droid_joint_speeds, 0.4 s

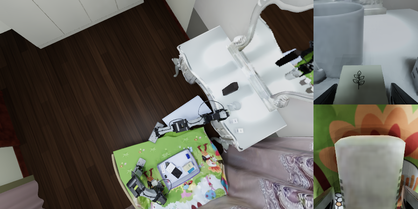R joints -15 89 44 -41 2 17, 240 -264 21, 7 -5 -100, -54 -84 1, 72. L joints 42 129 100 19 -1 0, 496 641 221, 73 66 -17, 67 -74 0, 55. Camera 1 203 1585, -8 16 -98, 89 45 0

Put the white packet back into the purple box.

[-0.01, 0.00, 0.00, -0.01, -0.01, 0.00, 0.36, 0.00, 0.00, 0.00, 0.00, 0.01, -0.01, 0.44]
